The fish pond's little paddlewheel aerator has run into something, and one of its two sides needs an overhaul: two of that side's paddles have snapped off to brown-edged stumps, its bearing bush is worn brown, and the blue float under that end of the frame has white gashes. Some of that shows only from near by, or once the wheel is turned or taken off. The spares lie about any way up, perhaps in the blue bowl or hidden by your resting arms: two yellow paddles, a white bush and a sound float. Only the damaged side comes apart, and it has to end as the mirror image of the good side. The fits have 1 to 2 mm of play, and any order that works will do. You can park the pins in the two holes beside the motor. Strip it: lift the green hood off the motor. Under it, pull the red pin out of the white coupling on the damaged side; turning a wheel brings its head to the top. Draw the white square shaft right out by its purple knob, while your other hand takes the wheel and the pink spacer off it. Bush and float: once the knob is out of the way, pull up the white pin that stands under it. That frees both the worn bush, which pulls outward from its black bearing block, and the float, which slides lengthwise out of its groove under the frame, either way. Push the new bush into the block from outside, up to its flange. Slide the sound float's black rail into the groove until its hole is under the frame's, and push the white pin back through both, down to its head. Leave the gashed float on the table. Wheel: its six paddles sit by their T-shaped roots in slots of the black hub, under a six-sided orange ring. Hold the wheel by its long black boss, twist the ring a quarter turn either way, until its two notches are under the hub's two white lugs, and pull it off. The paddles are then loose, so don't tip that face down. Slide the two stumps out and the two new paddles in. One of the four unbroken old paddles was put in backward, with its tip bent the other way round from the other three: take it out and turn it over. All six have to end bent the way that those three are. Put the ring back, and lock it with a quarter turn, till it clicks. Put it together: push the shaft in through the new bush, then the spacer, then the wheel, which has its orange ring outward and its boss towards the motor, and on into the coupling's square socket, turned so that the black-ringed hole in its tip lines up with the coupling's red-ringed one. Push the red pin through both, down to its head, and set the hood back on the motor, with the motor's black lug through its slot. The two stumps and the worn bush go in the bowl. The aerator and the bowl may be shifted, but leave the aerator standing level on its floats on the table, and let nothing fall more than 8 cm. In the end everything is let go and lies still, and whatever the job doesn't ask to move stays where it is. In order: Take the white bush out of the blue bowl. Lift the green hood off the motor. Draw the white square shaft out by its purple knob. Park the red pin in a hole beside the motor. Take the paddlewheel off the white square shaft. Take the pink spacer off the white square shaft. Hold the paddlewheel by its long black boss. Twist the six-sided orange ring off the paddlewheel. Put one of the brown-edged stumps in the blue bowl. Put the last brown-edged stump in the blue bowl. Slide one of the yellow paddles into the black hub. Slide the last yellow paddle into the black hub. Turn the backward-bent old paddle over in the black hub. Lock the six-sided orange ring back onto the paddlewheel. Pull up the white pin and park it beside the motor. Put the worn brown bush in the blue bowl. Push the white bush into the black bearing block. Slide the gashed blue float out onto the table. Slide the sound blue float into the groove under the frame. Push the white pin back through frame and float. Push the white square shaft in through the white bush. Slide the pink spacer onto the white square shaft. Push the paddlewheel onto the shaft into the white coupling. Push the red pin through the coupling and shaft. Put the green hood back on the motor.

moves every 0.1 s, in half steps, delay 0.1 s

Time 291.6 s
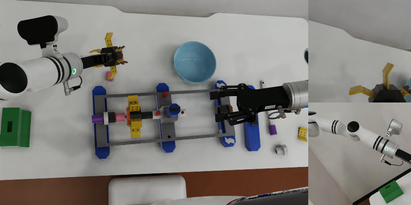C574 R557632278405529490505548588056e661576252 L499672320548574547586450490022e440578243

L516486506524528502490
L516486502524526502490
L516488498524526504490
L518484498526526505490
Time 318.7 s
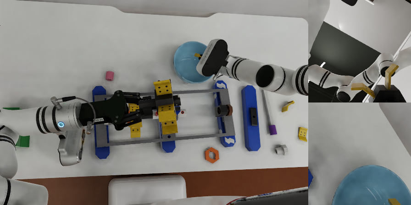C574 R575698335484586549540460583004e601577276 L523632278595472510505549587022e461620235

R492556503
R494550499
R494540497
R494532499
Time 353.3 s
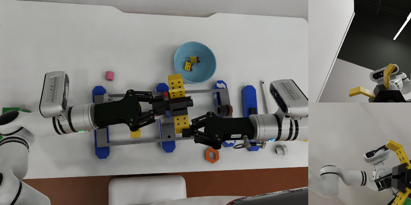C574 R539636266402517497508562578013e662596243 L530633279595470512501467406022e463621235

R500500500
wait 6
R530496501
R560492502
R562496504498502498500
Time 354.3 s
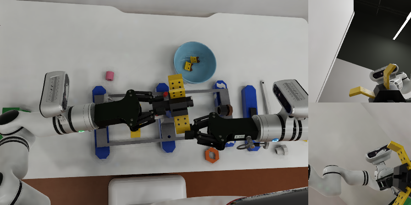C574 R545634265401517496507562578013e664594241 L530633279595470511501467406022e463621235

R560512504495508491500
R564526503491512485500
R572534501490514481500
R546522501493510487500
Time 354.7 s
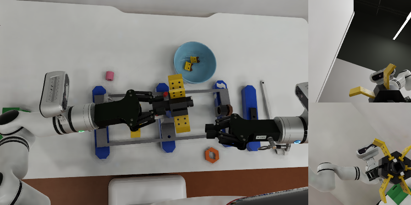C574 R555637266403523501516564575013e668588235 L530633279595470511501467406022e463621235

R546524501493510487500
R556530500489512485500
R568540501488516481500
R546526501493512487500
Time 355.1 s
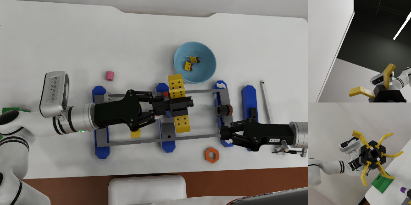C574 R566643266406533506528566570013e671581230 L530633279595470511501467406022e463621235

R546526501491512487531
R556532500489512485531
R568540501490514481520
R546526501493510487500
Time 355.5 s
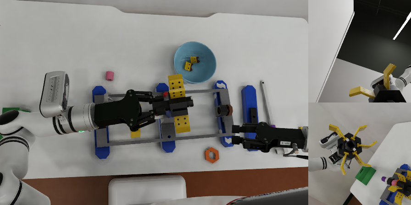C574 R576649266410543512540567563041e673575226 L530633279595470511501467406022e463621235

R546524499491512487500
R559530498490514483500
R570540499488516479500
R546526501493510487500
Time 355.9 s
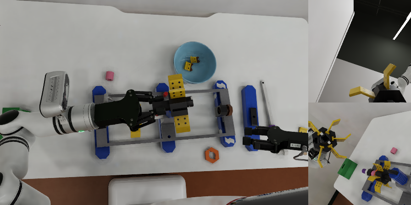C574 R587655265417553516552566554043e673570223 L530633279595470511501467406022e463621235

R544524500493510487500
R556530500489512485500
R568538499490516481500
R546524501493510485500e499488488
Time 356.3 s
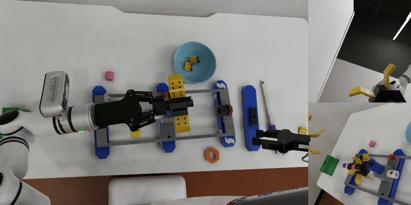C574 R597661265424562519563563546043e673566221 L530633279595470511501467406022e463621235

R547524497491510487500
R557532498492512483500
R571540497490516481500
R546524499493508487500
